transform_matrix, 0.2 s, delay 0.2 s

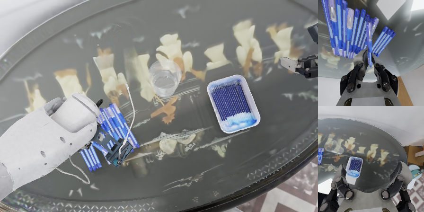R 458 -343 273, 79 22 -57, 28 -96 2, 126. L 402 197 39, 1 2 -100, -67 74 1, 7. Camera 171 56 1029, 28 -6 -96, -22 -98 0
right matrix: 0.539 0.282 0.794 0.458 0.177 -0.959 0.220 -0.343 0.823 0.022 -0.567 0.273; gripper: 0.126
left matrix: -0.741 -0.672 0.011 0.402 -0.671 0.741 0.019 0.197 -0.021 0.006 -1.000 0.039; gripper: 0.007

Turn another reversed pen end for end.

left matrix: 0.103 -0.995 0.001 0.401 -0.995 -0.103 0.004 0.194 -0.003 -0.001 -1.000 0.039; gripper: 0.000
